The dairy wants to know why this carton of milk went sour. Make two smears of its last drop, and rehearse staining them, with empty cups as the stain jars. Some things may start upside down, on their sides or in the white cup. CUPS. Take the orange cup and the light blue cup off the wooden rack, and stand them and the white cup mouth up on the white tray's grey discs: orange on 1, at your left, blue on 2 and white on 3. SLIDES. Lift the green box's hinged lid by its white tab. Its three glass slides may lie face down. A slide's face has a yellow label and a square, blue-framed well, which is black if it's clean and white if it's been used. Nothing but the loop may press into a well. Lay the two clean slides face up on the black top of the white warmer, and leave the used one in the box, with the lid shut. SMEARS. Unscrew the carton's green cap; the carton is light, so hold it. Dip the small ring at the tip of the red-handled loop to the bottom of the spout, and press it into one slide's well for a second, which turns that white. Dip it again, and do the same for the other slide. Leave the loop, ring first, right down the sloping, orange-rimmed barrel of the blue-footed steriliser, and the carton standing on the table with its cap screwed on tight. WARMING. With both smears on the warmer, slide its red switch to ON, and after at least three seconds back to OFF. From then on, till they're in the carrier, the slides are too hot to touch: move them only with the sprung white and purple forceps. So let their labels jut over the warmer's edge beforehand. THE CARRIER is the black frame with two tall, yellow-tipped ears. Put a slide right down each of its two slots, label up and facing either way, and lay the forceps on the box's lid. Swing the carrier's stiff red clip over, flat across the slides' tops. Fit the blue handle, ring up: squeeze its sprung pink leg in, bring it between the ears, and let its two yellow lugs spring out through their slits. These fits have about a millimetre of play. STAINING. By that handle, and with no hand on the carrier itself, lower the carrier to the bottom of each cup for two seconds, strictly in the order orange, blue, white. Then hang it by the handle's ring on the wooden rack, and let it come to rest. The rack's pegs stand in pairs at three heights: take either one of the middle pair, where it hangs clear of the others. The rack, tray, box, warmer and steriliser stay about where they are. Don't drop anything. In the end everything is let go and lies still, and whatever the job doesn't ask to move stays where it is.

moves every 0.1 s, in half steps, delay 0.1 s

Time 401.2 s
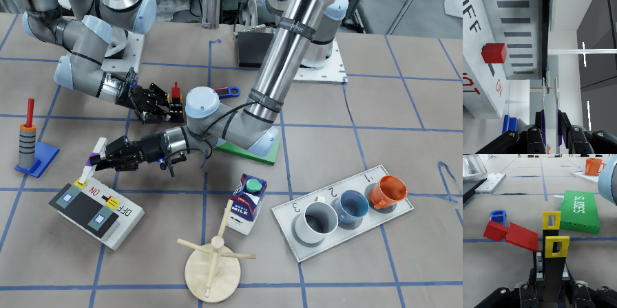C559 R474689397587550500500500400036 L429668339406500466500400500025

L496504499
L498504499
L498504499
hold
hold
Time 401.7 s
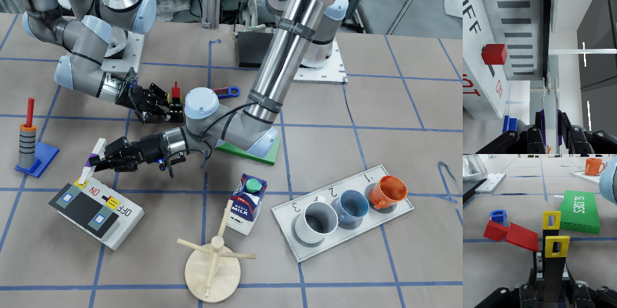C559 R474689397587550500500500400036 L429668338406500466500400500025

hold
L500498500500500500476
L500498500500500500476
L500496500500500500476
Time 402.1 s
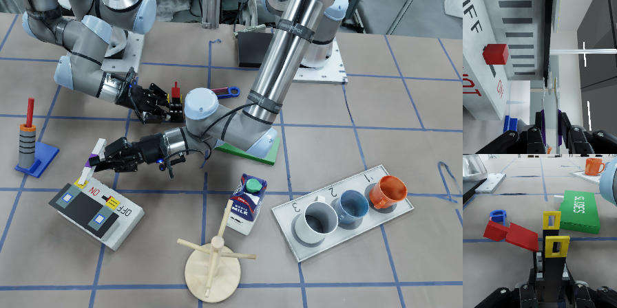C559 R474689397587550500500500400036 L429669338406500466500400500025

L500496500
L500496500500500500483
L500496500500500500483
L500496500500500500483
